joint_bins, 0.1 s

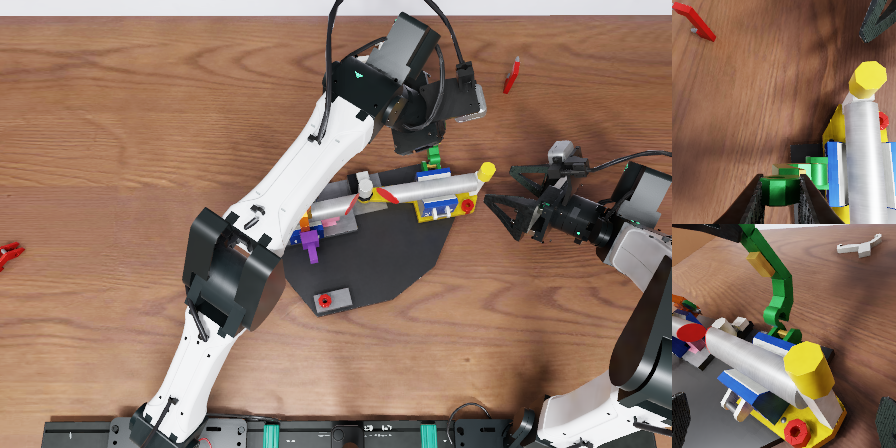R joints -23 104 47 -1 -71 -31, 374 -237 112, 53 79 -29, 68 -61 -41, 90. L joints -34 136 133 -54 22 42, 449 -128 168, 21 -58 -79, -98 -17 -14, 17. Camera 41 24 908, 32 0 -95, 0 -100 0

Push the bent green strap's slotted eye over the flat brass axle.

128 128 128 128 128 128 245 128 128 126 130 128 128 0
